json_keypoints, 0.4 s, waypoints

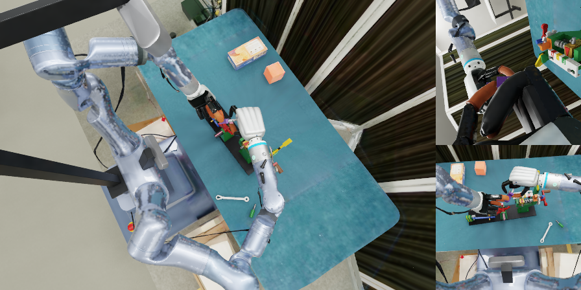R 367 -21 336, -58 57 -58, 40 82 40, 21, tips -35 95 112, -58 114 139, -43 77 79, -57 76 66, -73 78 56. L 338 -7 348, 39 -91 -16, 31 29 -91, 30, tips 14 93 121, 35 125 142, 30 83 80, 44 81 69, 59 84 56. Camera 197 -224 1051, 12 20 -97, 87 -50 0
{"right": {"points": [437.5, -88.7, 405.7, 359.0, -37.5, 328.0, 375.6, -3.6, 344.6], "thumb": [-35.3, 94.9, 112.3], "index": [-57.9, 113.8, 138.5], "middle": [-42.6, 77.1, 78.7], "ring": [-56.9, 76.2, 66.1], "little": [-72.6, 78.1, 56.4]}, "left": {"points": [290.6, 101.7, 367.3, 345.4, 0.3, 325.4, 329.9, -14.4, 371.2], "thumb": [13.7, 93.0, 120.7], "index": [34.8, 125.2, 141.7], "middle": [30.0, 83.4, 79.7], "ring": [44.4, 81.4, 69.3], "little": [58.5, 84.3, 56.3]}}

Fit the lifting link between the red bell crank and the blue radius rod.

{"right": {"points": [433.3, -84.3, 402.2, 353.6, -35.6, 323.2, 372.7, 3.4, 342.2], "thumb": [-34.9, 95.2, 111.6], "index": [-57.8, 112.9, 138.3]}, "left": {"points": [290.6, 101.5, 367.5, 340.8, -4.2, 339.3, 334.6, -10.1, 357.5], "thumb": [13.8, 92.7, 121.0], "index": [34.8, 125.0, 141.7]}}
